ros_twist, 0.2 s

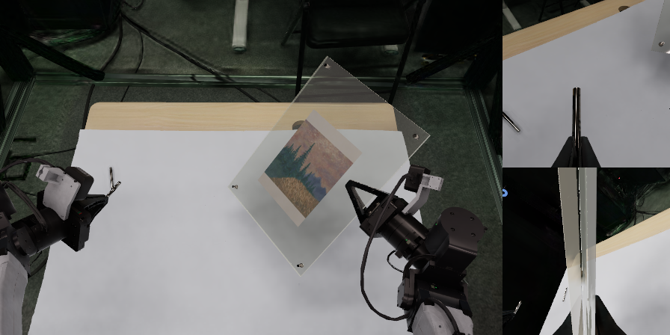R 328 -188 208, 80 59 -12, 31 -57 -76, 5. L 321 262 169, 69 -49 -54, -57 -82 2, 5. Camera -4 -15 849, 50 1 -86, 0 -100 -1

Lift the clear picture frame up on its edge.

right_twist: {linear: {x: 0.000, y: -0.001, z: 0.002}, angular: {x: -0.01, y: -0.02, z: 0.00}}
right_gripper: {position: 0.000}
left_twist: {linear: {x: 0.000, y: 0.000, z: 0.000}, angular: {x: 0.00, y: 0.00, z: 0.00}}
left_gripper: {position: 0.000}
